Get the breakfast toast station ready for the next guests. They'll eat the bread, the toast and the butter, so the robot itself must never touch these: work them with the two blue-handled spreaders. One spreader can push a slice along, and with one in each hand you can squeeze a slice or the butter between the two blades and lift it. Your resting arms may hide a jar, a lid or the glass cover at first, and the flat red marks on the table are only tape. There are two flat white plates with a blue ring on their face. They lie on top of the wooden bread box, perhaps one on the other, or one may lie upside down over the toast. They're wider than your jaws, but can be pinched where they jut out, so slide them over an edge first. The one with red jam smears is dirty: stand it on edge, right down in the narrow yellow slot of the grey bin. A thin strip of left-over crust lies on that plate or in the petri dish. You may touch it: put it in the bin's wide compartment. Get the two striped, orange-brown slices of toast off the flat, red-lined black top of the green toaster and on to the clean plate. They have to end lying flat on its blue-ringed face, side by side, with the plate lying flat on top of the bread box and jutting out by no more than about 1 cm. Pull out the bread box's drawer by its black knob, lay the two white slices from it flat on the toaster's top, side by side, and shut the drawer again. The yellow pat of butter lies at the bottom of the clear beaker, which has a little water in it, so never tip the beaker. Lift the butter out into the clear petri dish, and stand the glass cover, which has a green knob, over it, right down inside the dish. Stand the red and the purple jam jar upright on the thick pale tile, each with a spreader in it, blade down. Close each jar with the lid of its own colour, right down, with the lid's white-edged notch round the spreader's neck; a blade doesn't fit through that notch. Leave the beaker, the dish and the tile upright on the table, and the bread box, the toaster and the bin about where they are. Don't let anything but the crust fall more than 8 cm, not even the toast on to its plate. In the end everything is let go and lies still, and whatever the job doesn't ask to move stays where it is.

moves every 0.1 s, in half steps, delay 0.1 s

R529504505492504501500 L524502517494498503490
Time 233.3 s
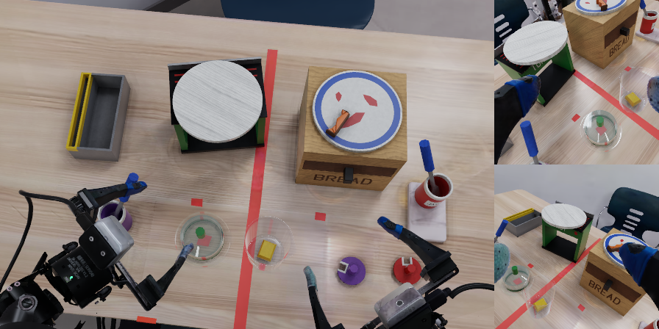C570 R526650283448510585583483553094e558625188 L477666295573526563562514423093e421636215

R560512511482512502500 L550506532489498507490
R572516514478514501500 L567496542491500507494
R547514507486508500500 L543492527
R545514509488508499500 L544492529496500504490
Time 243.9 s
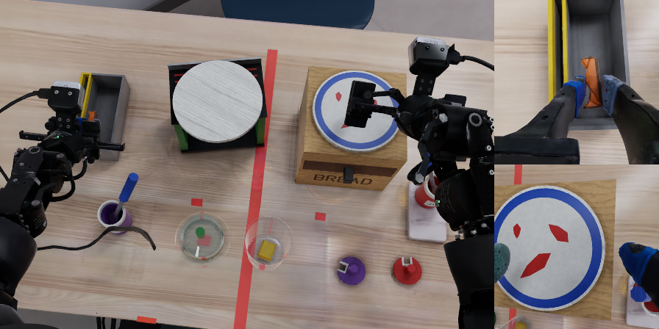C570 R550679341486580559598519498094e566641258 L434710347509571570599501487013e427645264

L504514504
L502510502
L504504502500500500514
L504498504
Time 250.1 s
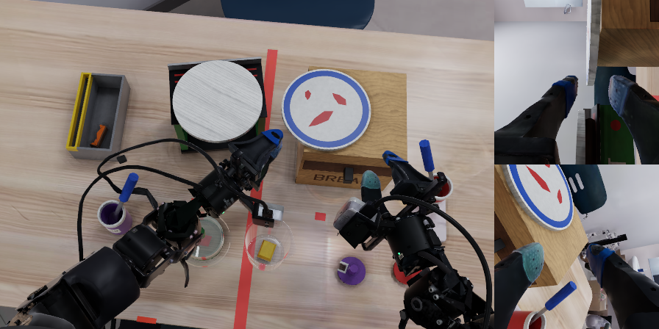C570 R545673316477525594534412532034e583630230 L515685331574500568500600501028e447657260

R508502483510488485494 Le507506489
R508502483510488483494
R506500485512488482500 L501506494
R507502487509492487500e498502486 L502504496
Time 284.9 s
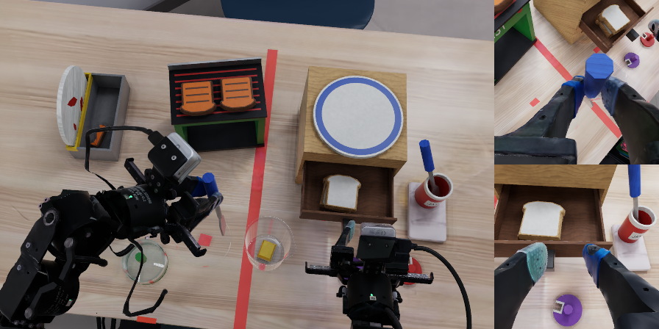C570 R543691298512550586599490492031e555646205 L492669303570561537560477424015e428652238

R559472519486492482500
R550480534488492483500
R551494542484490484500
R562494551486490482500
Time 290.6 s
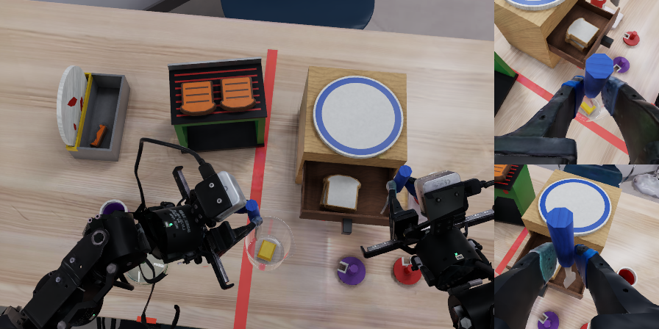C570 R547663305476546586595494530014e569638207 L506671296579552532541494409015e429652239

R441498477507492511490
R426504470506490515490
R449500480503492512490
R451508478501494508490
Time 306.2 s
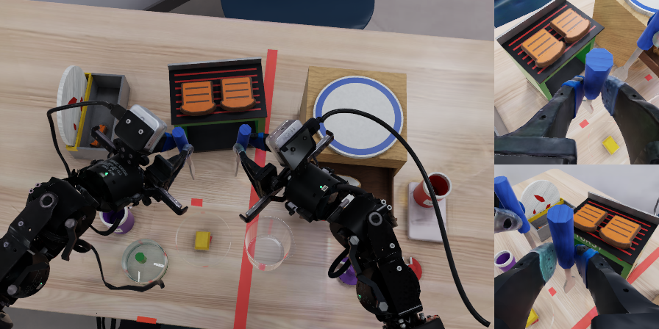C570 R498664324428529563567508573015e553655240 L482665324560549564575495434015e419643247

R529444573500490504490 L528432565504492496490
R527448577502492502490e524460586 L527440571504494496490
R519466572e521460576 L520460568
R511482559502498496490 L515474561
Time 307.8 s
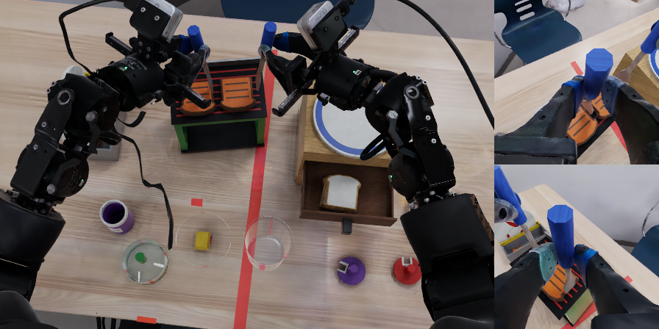C570 R505654351426528561564505576015e558641267 L487654351558544568578493438015e431645269

R496504498 L508504497
R496500496 L508502497
R496500496 L508500497
R496500498 L508500497
R496500498 L508500497
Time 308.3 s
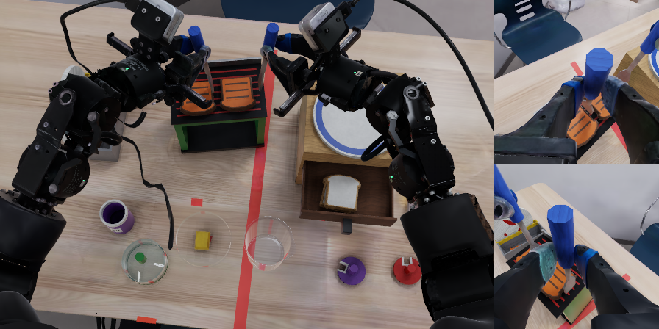C570 R505655351426529561565505576015e558641267 L487654350558544568578493438015e431645269

L506500497
hold
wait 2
R498502500 L502502500502502498490
R498504498 L502506500
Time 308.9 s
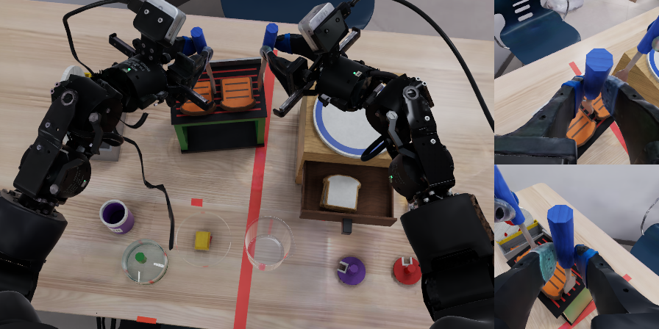C570 R505655351426528561564505576015e558641267 L488654350560543568577494436015e431646269

R498510498500498502490 L500514498498502500490
R500516498 L500516498
R502524498e508490503 L500520500
R500526500e511490505 L500524500
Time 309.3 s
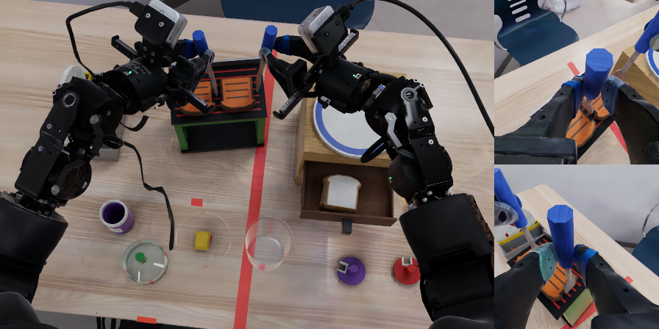C570 R504656350424527560563506577015e558641267 L488656350560544567576493436015e431646268

R504520504 L500520500
R505514505 L502514500
R500506504 L504508500
R500506502 L504506500500502498490
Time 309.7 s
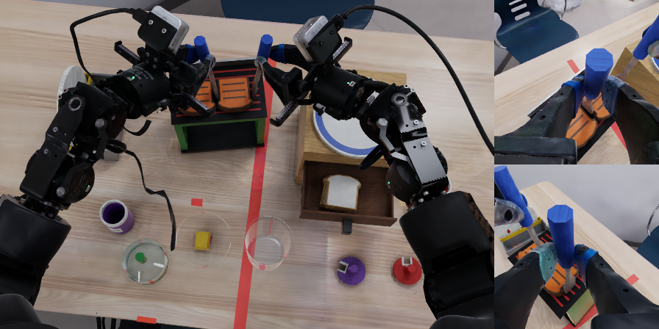C570 R503660350424527559563506578015e558640268 L489659350560544567576493436015e432647268

R498502502498500502490 L502504500500502496490
R498500502498500504490e507490505 L500502502499500494490
R498502500499502506490e511488505 L502500502501500494490
L504500500501500492490
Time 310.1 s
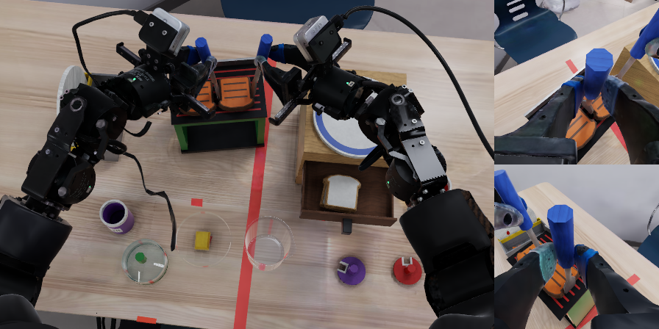C570 R503660350424526560563508577015e558639268 L489660350561543567576492435015e432647267

R498500498500500504490 L504500498499500494490
L504500498499500494490
R496496498 L506496499
R496494498 L506494499
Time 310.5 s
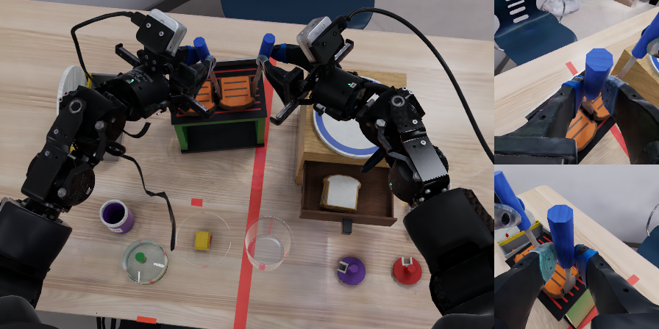C570 R504660351425525561564508576015e560638268 L488660350561541567576491436015e432647267

R496488498 L506486497
R498482498e513484507 L506480497
R496476498e515482506 L506474499
R496470500 L504468502
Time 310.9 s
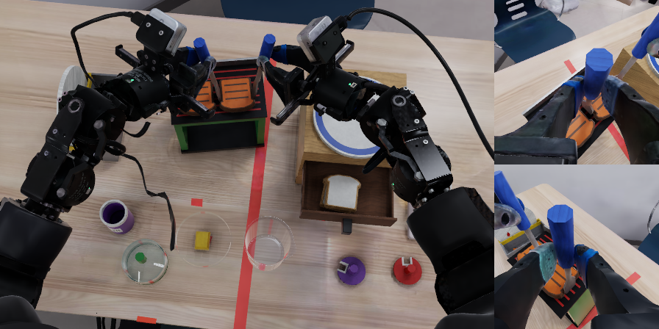C570 R504659350425527560564509576015e561637268 L489659350561543566576490436014e432647267

R496474500 L504472500
R496482500 L504476500
R496486500 L504484500
R496488500 L504486502
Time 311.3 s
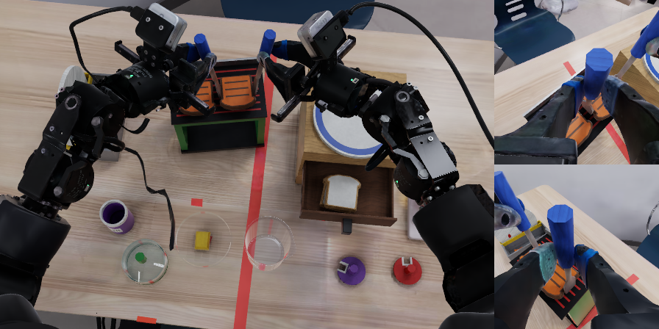C570 R504657350425527560564509576015e562636269 L489657350561543566576490436014e432647268

R496488500 L504486502
R496490500 L504488502
R496490500 L504488502
R496492500 L504490500
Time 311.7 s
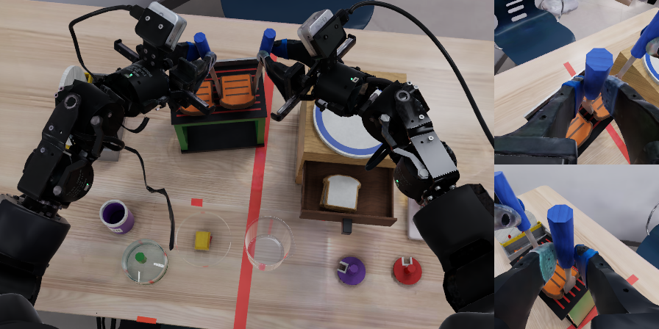C570 R504657350425526560564509576015e562636269 L489657350561542566576490436014e432647268

R496492500 L504492500
R496494498 L504494500
R496496498 L502496500
hold
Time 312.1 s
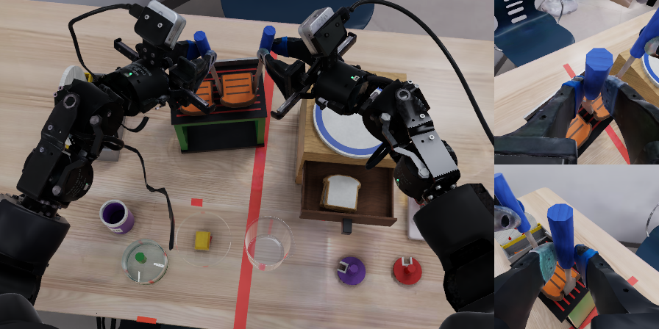C570 R504656350425525561564509576014e562636269 L489656350562542567576490436014e432646268

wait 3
R502498500498500500490 L504498502500502498490
R506496499 L508496503498502498490
R516490502494504497490 L519494506494506497490
R525486505491506495490 L527492509491508495490
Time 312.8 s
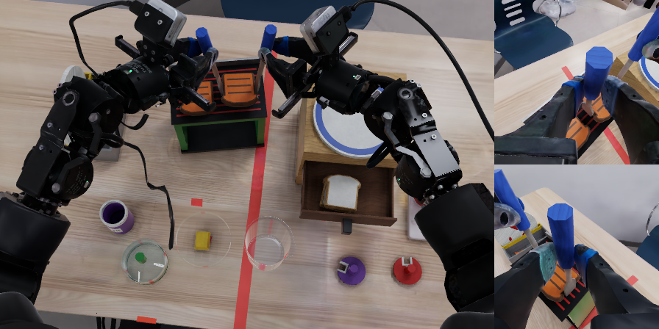C570 R505656351426528561565511575014e563635268 L491654350564541565574487434014e433646270

R539478507491510493490 L540490513489510493490
R549478506491514491490 L552492514487512493490
R561476505491516493490 L564490515487516495490
R567478504494518497490 L568492514490518497490
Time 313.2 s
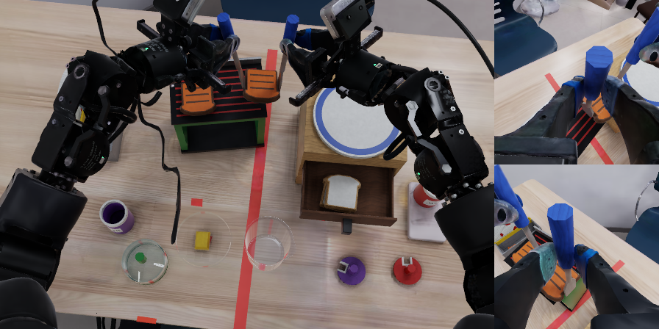C570 R515652352433536565572512568014e567632267 L500651353572541556568479429014e439644276

R545486503496512498490 L545498509494512499490
R546494497498512500490 L549504502496512502490
R558496493500516504490 L561508501497516506490
R554498496500514504490 L556504499496514504490
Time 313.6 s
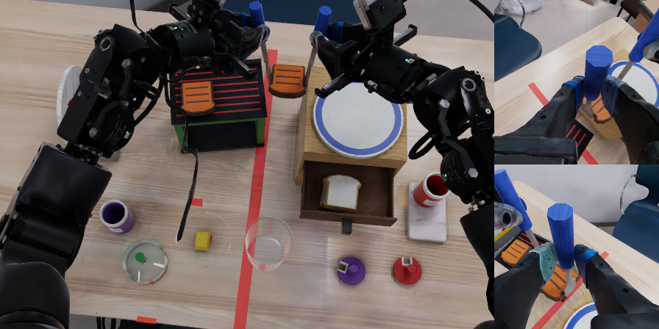C570 R524649352438536570577513562014e571631264 L509649354576542549561478424014e445641282

R553506490502514504490 L554504496500514504490
R560502483505516505490 L563512489501516508490
R555506486502514504490 L559510487501514506490
R554508482504514502490 L557506485504512504490
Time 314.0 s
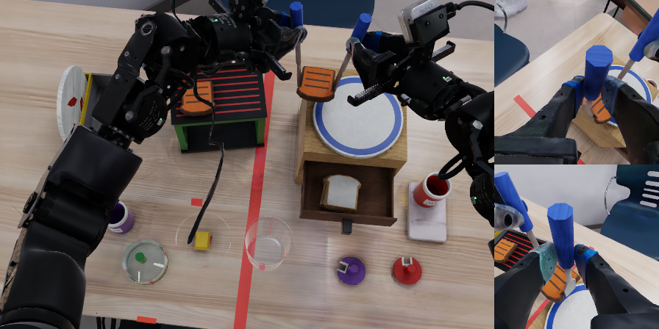C570 R536650349445533577583514553014e577630256 L523649353580543541553481417014e453638286

R559506475508516503490 L560514481505512505490
R552508476504512502490 L554514480502512504490
R549510474504510502490e513504460 L552512476504512504490
R553502470508512501490e515500454 L555516473504510504490
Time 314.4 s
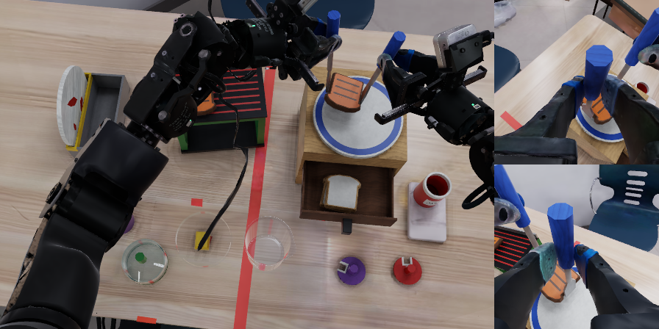C570 R546650345451528583587514547014e581629248 L533649350582543537547486413014e459637287

R545510473504510498490 L547516474502510502490
R537510475504508498490 L540516477502508500490e508494503
R534502478506506497490 L534516480502506500490e504494504
R531504476504506496490 L535518476502506502490
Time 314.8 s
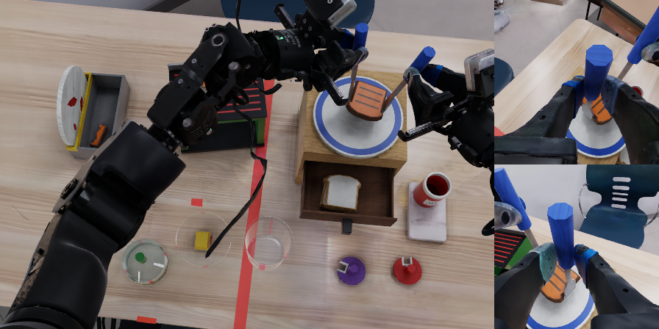C570 R555652339457526586590511542014e583628242 L542650345585540533541488409014e462637287

R520502486 L520516486
R511508493 L511518493
R509514495 L507526495498500502490
R507514495 L507524493
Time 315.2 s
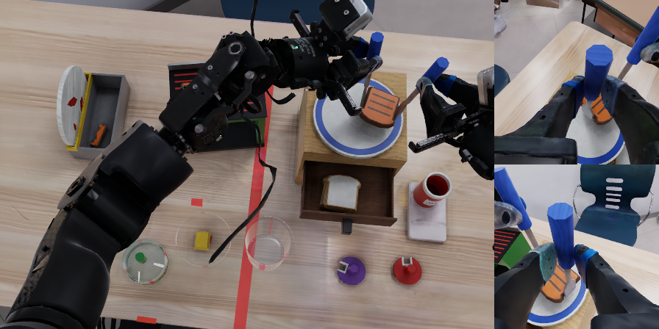C570 R557652338458525587591510540014e584627239 L545651344586540533540490409014e462637287

R504514496 L503526494e494496503
R502516498 L502526496e493494505
R500512500 L498526498
R500512500 L498518500
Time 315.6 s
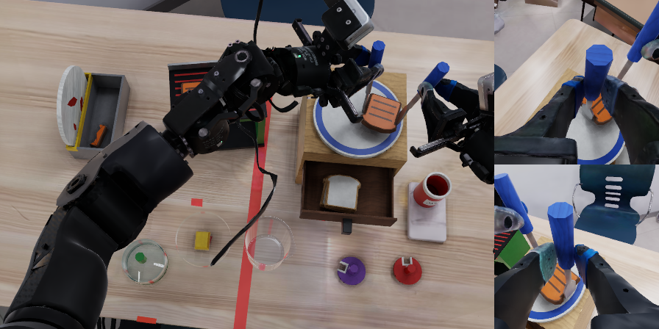C570 R558655337458525587591510541014e584627239 L546654343586540532540489409014e462636288

R502512500 L500516500
R502514498 L500516498
R502512498 L502514496
R500510498499500494490 L502512496501502506490
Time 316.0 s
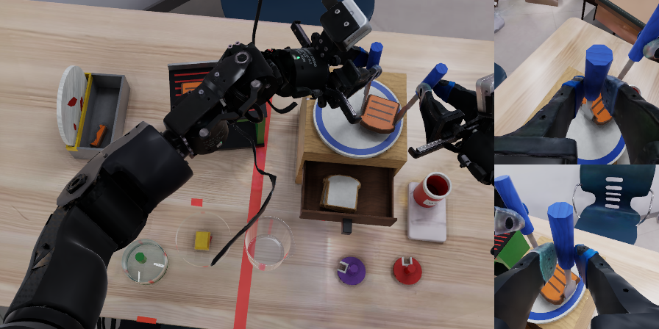C570 R558656337458524588591510541014e583628239 L545655343586540533540489409014e462636288

R500508500497500490490 L502510498503502510490e497488508
R502506500497502490490 L500512498503500510490e495486509
R504504500497502492490 L496508502503500510490
R508504499497500494490 L491508505503498508490
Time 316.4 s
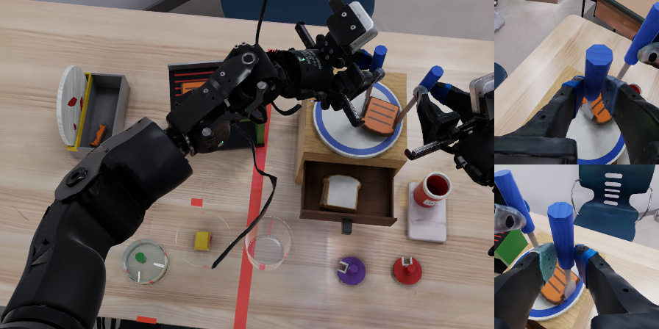C570 R557657337459527587591508541014e583628239 L546656342585543532539492408014e462635289

R514504498497502494490 L489508505
R514506498499502494490 L489510505
R510508499 L491512505
R510508499 L491514505
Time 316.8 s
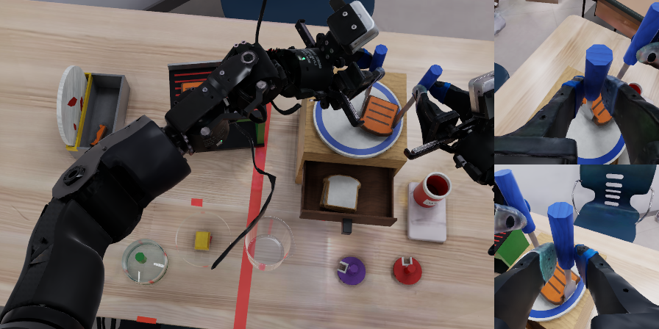C570 R557656337458526587591508541014e583628240 L546655342585542532538493408014e461634289

R512508499497502494490 L491514505
R512506499497502494490 L491514505
R510506499 L493510505
R510506499 L494508503
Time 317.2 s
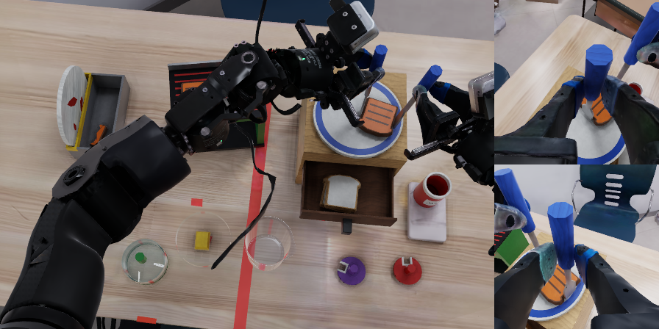C570 R557656337458527587591507541014e584628239 L546655342585542532538493408014e461634289

R506504499 L494506503
R504502500 L496506502
L498504502
L498502502
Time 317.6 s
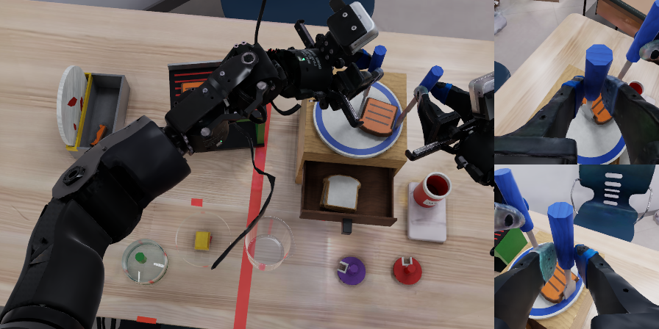C570 R557657337459527587591506541015e584627239 L546656342584543532539493408014e461634289

hold
R502492500 L498494502
R502482500 L498484502
R502466502 L496468502
R500452504 L498452502
R471460509504496502490 L470456505502494496490
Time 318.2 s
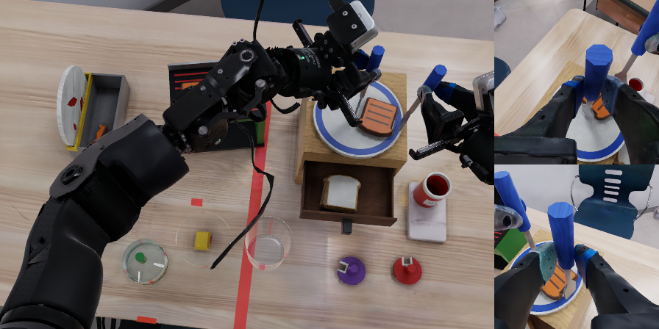C570 R558653336459529586591506541015e584627239 L545653342583545532539493408015e459634289

R441478511504490502490 L442470507502490496490
R443488509502490502490 L444486507502490498490
R443494509502490502490 L448496502502492498490
R435496514502488502490 L443494499503490494490
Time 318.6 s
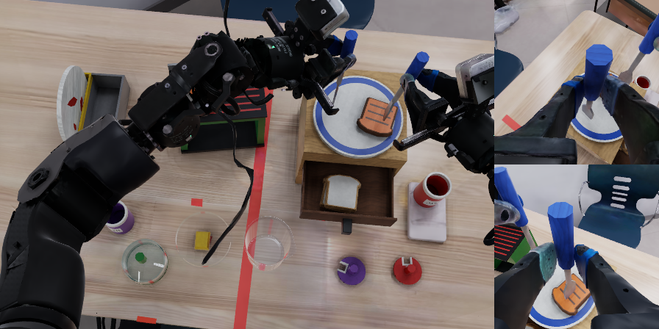C570 R550650338455528585589505545015e583628242 L535650344581544538545494411015e450635288

R419498514502484504490 L426496505502486496490
R449498510502490504490 L452496502502492496490
R451496510502492504490 L456492499502494496490
R439498511502490502490 L443494499502490496490
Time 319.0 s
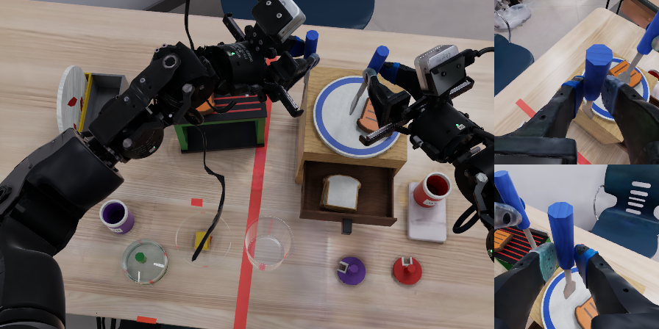C570 R538650340448527581585506552015e580632246 L523651345579543544551494414015e442636285

R423498513502486504490e468532532 L424496507504486496490
R451498510502492502490e474524521 L452494504502492496490
R453496512502492504490 L454494501502492498490
R443500513502490502490 L444492501504490496490
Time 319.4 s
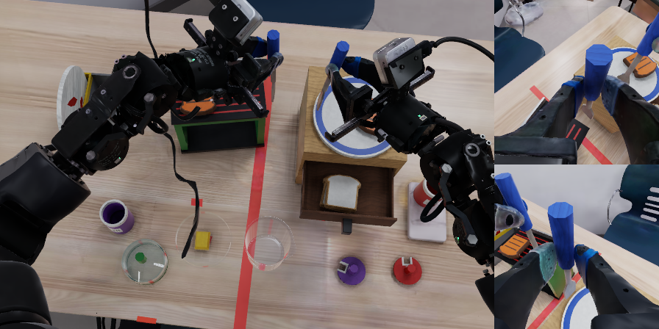C570 R526651342442526578581506558015e575636252 L511651345576542550557494418015e433637279

R425498513502486504490 L426498505504486496490
R449498508502490504490 L452498504502492498490
R453500510502492502490 L454494501502492498490
R439500513502490502490 L442492503502490496490
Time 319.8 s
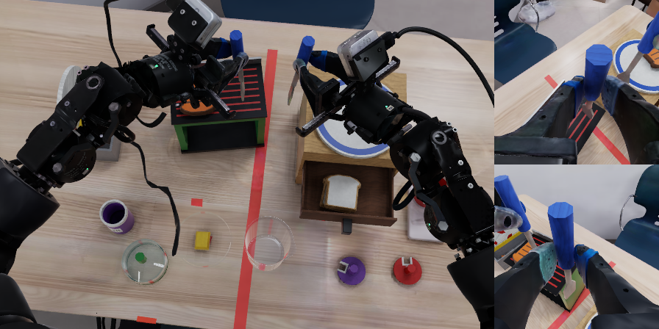C570 R515651344437524574577506564015e570639257 L499651346572540556563494423015e426636274

R423498513502486504490 L424496505502486496490
R451498508502490502490 L452496502502492496490
R453500510500492502490 L456496499504494498490
R447498512502490502490 L452494502504494496490
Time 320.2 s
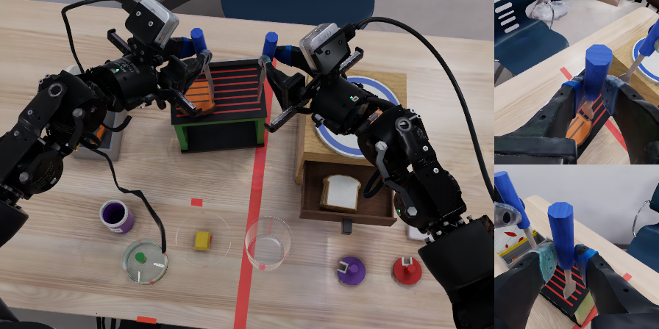C570 R504652346432523569572506569015e564640262 L487652347568539562569493428015e420634269

R439496509502488504490 L442496505502490498490
R455498507502492504490 L456496503502492498490
R469500508 L468496502
R472500505500496502490 L476500501502496498490
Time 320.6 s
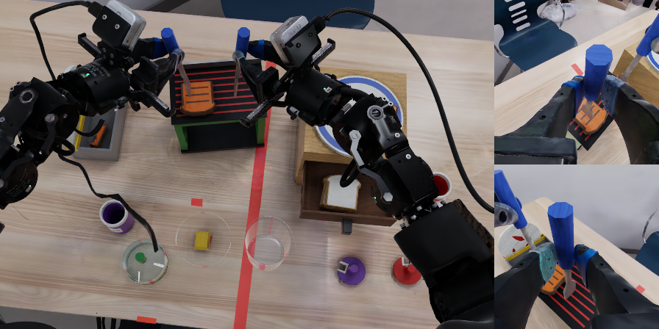C570 R495652347428522565568506573015e559641266 L478652348565538566573493432015e417633266

R476502505502494502490 L478502503e497506488
R480502504 L480506502e499506490
R482504504 L482502504502496498490
R482502502500496502490 L486502502
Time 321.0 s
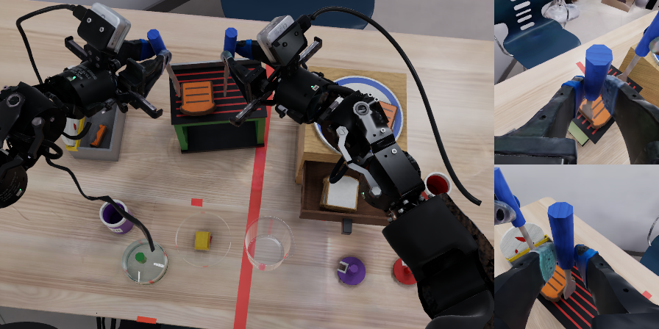C570 R491654348426522564566506575015e556641268 L474653348564537567574493434015e416633264

R486500502 L488500501
R492504503e486508500 L492502503
R494506501e488508497 L496508502
R496504500 L498506500
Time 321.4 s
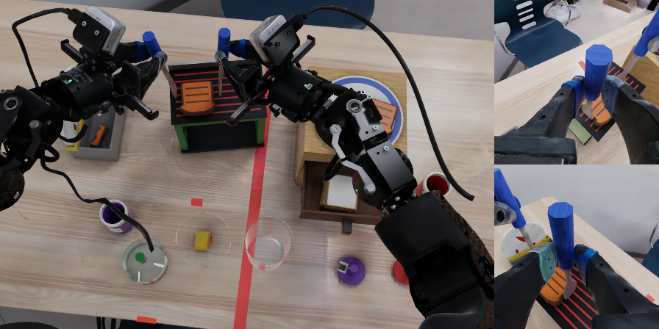C570 R489654349425521563565506576015e555641268 L472654348563537568575493435015e416633263

R498504498
R496498498
R496498498 L502496502
R496498498 L502496502
R494498499
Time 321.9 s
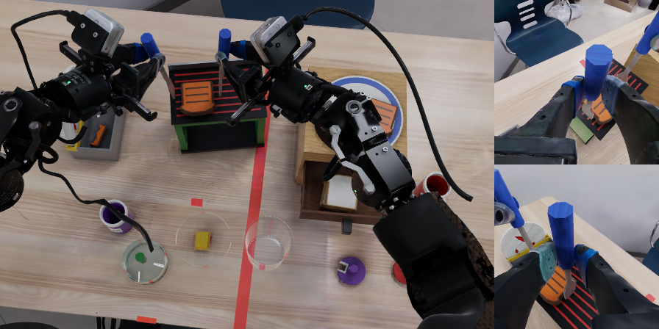C570 R490655349425521563565506576015e554641268 L472655348563537568575493435015e415633263

R496498498
hold
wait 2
R500504500 L502502500
R500506500 L502506500
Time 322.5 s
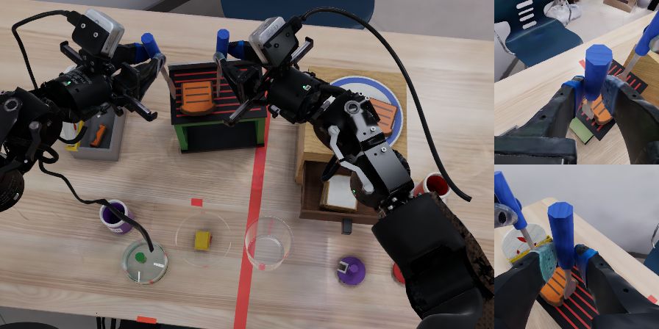C570 R489655349425521562565506576015e554642268 L472655348563537568575493434015e416633263

R500514500 L500514500
R498520500 L500520500
R498522498 L502524498
R496522498 L504522498
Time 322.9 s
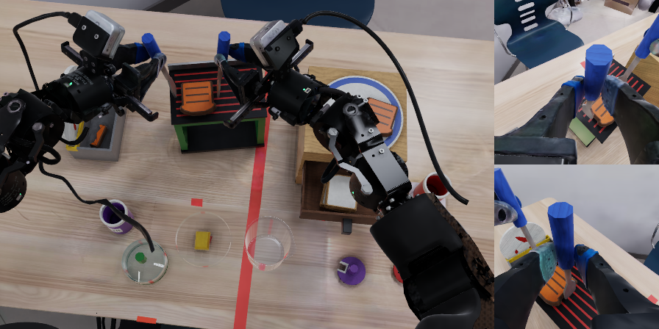C570 R489658349425520563565506576015e553642268 L472657349563536569575493435015e416634263

R494516499 L506516497
R492510499 L506512499
R494504499500500504490 L506508499500498498490
R496502500 L504506500500498496490
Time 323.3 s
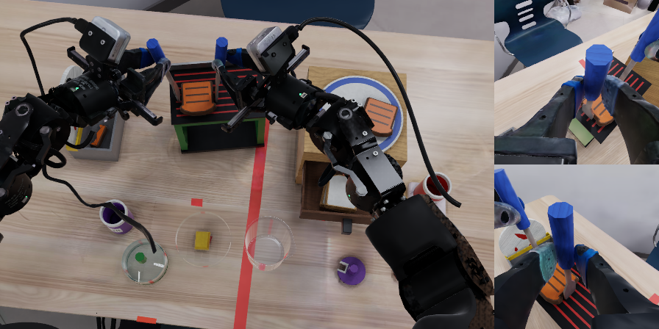C570 R488659349425520563565507576015e552643268 L473658349563536569575493434015e417635263

R498504498498500504490 L502504498499500494490
R496500498499498506490 L502502498499500494490
R496500498499498506490 L502502498499500494490
R494500499 L506502497
